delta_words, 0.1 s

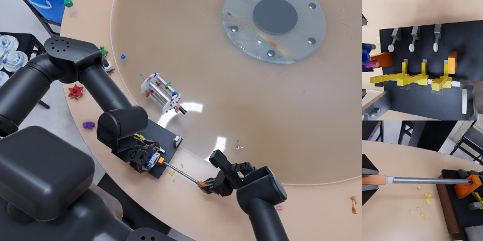R 94 897 16, -64 76 -14, 44 51 74, 14. L -114 843 121, 29 96 -2, 51 -14 85, 83. Camera 1010, 0 95 30, 100 0 0

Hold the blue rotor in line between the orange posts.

R right 0 close 14 L left 1 down 7 tipaway 0 close 41
